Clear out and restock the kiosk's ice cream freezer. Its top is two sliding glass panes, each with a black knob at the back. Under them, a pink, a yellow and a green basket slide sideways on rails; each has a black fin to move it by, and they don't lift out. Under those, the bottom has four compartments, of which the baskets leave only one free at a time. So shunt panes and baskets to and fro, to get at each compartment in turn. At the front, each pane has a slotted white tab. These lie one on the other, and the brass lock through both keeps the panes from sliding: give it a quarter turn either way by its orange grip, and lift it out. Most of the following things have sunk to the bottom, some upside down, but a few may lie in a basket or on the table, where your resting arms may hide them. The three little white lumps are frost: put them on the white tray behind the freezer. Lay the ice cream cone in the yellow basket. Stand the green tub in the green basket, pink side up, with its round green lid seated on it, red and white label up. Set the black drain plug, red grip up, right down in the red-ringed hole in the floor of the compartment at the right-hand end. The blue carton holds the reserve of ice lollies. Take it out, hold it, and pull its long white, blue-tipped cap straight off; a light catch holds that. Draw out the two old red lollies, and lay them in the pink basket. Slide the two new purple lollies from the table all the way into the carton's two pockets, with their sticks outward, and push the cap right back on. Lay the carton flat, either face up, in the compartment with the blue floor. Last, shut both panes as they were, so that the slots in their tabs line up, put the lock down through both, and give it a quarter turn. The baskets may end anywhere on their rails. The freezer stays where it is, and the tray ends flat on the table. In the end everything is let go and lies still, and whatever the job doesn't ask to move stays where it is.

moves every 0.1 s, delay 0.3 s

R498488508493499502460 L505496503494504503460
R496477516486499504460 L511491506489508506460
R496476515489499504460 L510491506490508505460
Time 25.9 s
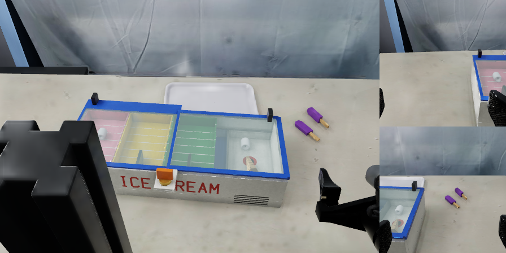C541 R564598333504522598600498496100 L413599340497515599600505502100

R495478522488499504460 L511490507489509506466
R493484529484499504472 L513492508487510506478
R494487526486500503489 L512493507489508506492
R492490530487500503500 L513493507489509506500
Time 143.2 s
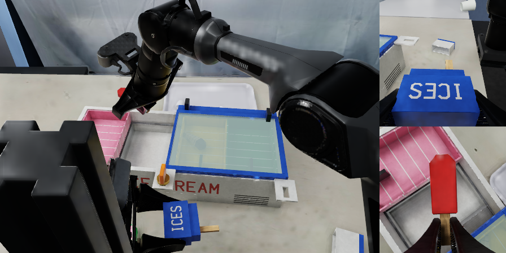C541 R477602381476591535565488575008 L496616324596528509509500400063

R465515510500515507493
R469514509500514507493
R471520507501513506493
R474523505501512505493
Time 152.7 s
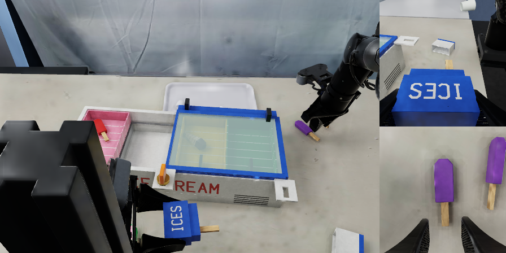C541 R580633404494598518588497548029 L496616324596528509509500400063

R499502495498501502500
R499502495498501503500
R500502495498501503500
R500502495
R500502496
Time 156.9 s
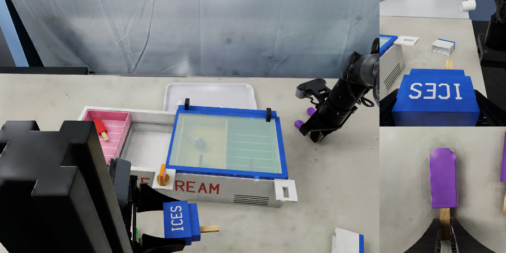C541 R580642403491598517588500547008 L496616324596528509509500400063

R461441490510482497493
R458448483509480497493
R457451480509480497493
R457454475509479498493
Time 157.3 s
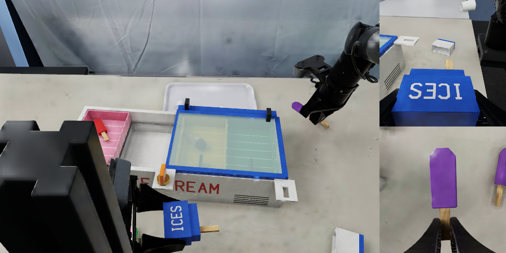C541 R573624401491597521583495555008 L496616324596528509509500400063

R457457471509479498493
R461464469507480499493
R465471468506482499493
R470477469504484499493
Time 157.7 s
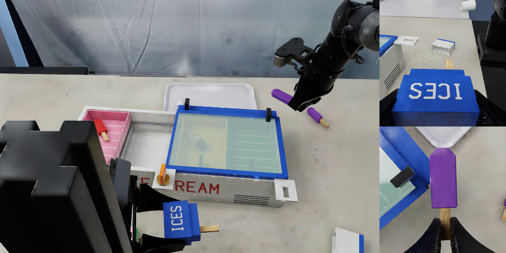C541 R560610394489596527568487572008 L496616324596528509509500400063

R473483467503485500493
R475487465502485500493
R476489464502485500493
R478493462501485499493
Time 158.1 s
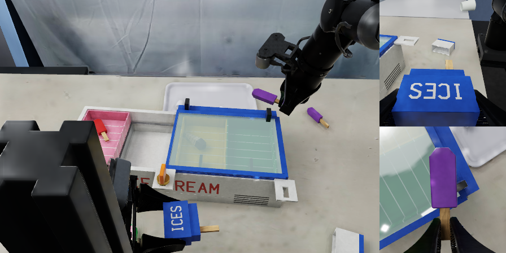C541 R549602384485595529552482584008 L496616324596528509509500400063

R480496460500485499493
R482498461499486500493
R485501460499486500493
R486504459498486500493
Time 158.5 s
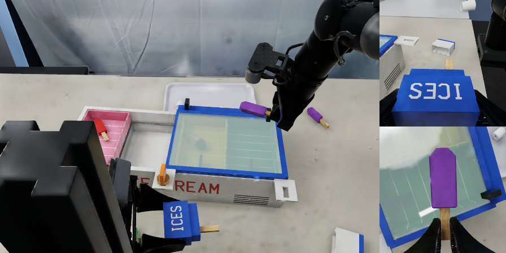C541 R542601372482595526538482591008 L496616324596528509509500400063

R488505460498487500493
R490507459497487499493
R491508459497487499493
R492509460497488499493
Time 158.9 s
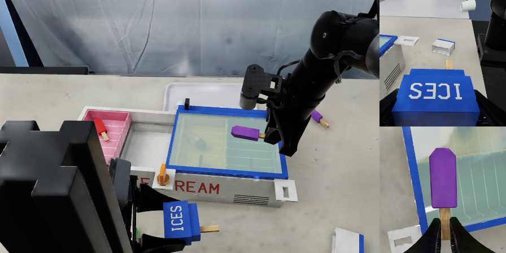C541 R537603359480596520523484596008 L496616324596528509509500400063

R495511460496488500493
R497511461496489500493
R497510464496489500493
R497506473498492500493
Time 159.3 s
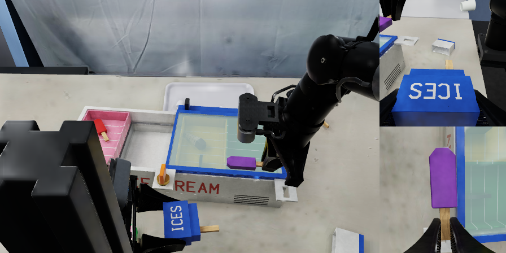C541 R535607348480597515511487599008 L496616324596528509509500400063

R491503481499494501493
R487501487499496501493
R485501490500497501493
R486500492
